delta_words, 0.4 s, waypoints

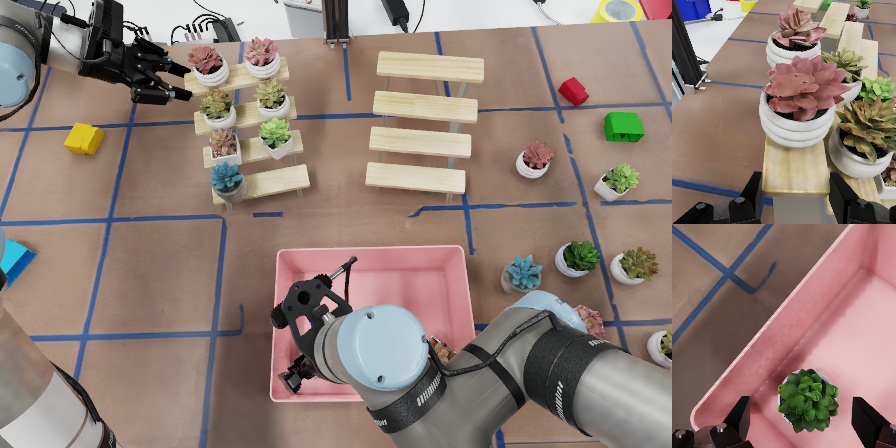R -67 702 93, -31 95 10, 74 17 65, 76. L -309 625 574, 75 64 14, 19 0 -98, 51. Camera 802, -4 91 41, 100 4 0

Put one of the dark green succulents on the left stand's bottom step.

R right 1 down 70 near 1 tipaway 0 open 1 L right 0 close 40
